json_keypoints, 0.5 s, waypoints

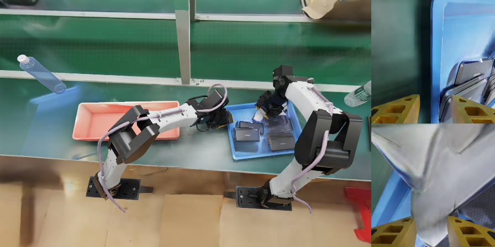R 361 -312 42, 7 4 -100, -74 -67 -8, 27. L 301 -153 33, 9 -63 -77, 14 -76 64, 27. Camera 5 -7 800, 34 4 -94, 6 -100 -2
{"right": {"points": [352.0, -315.9, 161.9, 378.0, -296.1, 44.1, 343.6, -327.3, 40.4]}, "left": {"points": [290.0, -76.8, 125.3, 304.1, -170.4, 47.9, 297.7, -134.8, 17.9]}}

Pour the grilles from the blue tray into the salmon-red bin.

{"right": {"points": [347.7, -336.4, 177.6, 355.9, -328.7, 57.7, 341.0, -342.1, 57.5]}, "left": {"points": [294.4, -93.8, 110.4, 309.5, -187.0, 32.9, 302.9, -152.3, 3.5]}}
